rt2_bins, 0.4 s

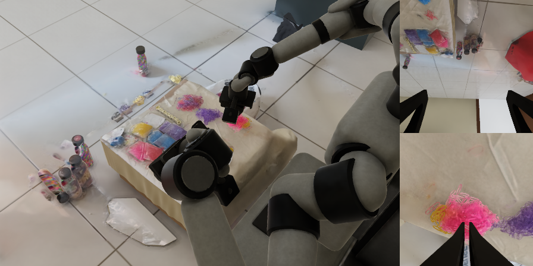R 396 -148 36, -3 0 -100, 93 38 -3, 5. L 280 251 330, 56 -2 -83, 0 100 -2, 89. Camera -17 535 921, 40 -48 -78, -77 -64 0

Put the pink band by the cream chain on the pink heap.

0 127 128 126 128 128 128 249 128 128 128 128 128 128 2
